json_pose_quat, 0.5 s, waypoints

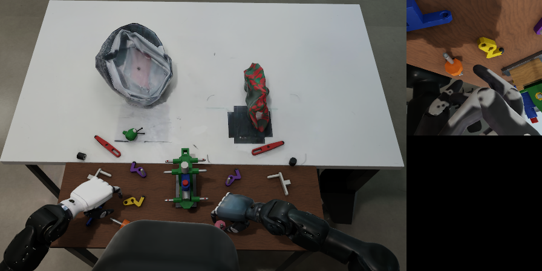R 324 -83 40, -56 45 -70, 52 85 13, 31, tips -75 87 152, -81 138 161, -83 101 130, -110 121 131, -96 103 84. L 362 223 75, -18 -66 -73, 85 -48 23, 35, tips 65 94 155, 70 150 160, 74 111 130, 101 133 132, 88 112 84. Camera 28 -40 1102, 49 2 -87, 5 -100 1
{"right": {"position": [0.324, -0.083, 0.040], "rotation": [0.355, -0.225, -0.893, -0.162], "gripper": 0.031, "thumb": [-0.075, 0.087, 0.152], "index": [-0.081, 0.138, 0.161], "middle": [-0.083, 0.101, 0.130], "ring": [-0.110, 0.121, 0.131], "little": [-0.096, 0.103, 0.084]}, "left": {"position": [0.362, 0.223, 0.075], "rotation": [0.269, 0.823, 0.434, -0.249], "gripper": 0.035, "thumb": [0.065, 0.094, 0.155], "index": [0.070, 0.150, 0.160], "middle": [0.074, 0.111, 0.130], "ring": [0.101, 0.133, 0.132], "little": [0.088, 0.112, 0.084]}}

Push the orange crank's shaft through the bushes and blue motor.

{"right": {"gripper": 0.000}, "left": {"position": [0.341, 0.230, 0.048], "rotation": [0.289, 0.768, 0.443, -0.362], "gripper": 0.042}}
